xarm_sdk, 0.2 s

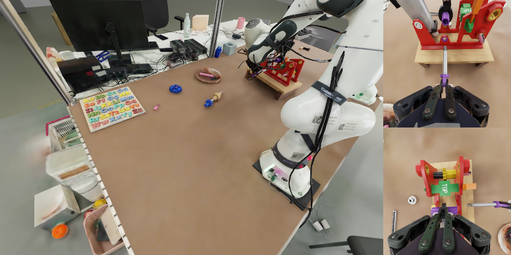R 435 -101 205, -10 -2 -99, 15 99 -4, 12. L 471 121 131, -8 -49 -87, -99 13 1, 10. Camera 4 1086 669, 47 -45 -76, -62 -78 7
right.set_servo_cartesian([434.5, -100.6, 204.7, -177.8, -5.6, 171.0])
right.set_gripper_position(118)
left.set_servo_cartesian([471.1, 121.4, 131.0, 179.3, -30.0, -97.4])
left.set_gripper_position(92)

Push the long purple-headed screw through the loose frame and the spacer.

right.set_servo_cartesian([441.6, -96.4, 203.8, -179.2, -3.1, 171.1])
right.set_gripper_position(0)
left.set_gripper_position(0)
